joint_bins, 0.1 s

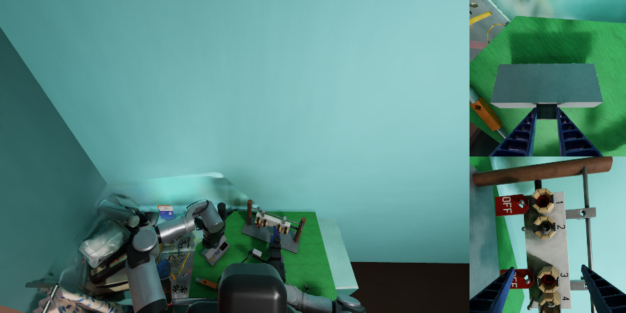R joints -29 -45 67 -118 54 77 -78, 463 -160 204, 100 2 -8, 8 -7 99, 83. L joints -91 53 -79 -90 93 81 -22, 407 126 173, 3 4 -100, 79 -62 0, 26. Camera -65 0 1267, 71 3 -71, 2 -100 -2

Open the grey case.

125 132 128 139 132 127 131 206 128 128 128 128 128 128 128 59
